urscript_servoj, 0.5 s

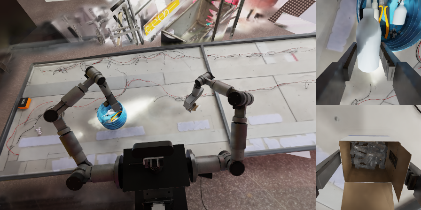R joints 31 83 -56 -68 144 64 -12, 443 -284 86, 1 0 -100, 68 -73 0, 60. L joints -38 71 17 -71 56 -99 12, 405 238 228, 1 0 -100, 88 48 1, 26. Camera -94 -22 1174, 46 -2 -89, -8 -100 -2
servoj([0.5486, 1.4507, -0.9766, -1.1896, 2.5171, 1.1212, -0.2031]) # right
rq_move(90) # right
servoj([-0.6605, 1.2352, 0.2993, -1.2381, 0.9749, -1.7200, 0.2145]) # left
rq_move(182) # left

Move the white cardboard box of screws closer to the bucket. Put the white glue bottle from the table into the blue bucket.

rq_move(109) # right
servoj([-0.5322, 1.1452, 0.3581, -1.2868, 1.0772, -1.5831, 0.2661]) # left
rq_move(200) # left
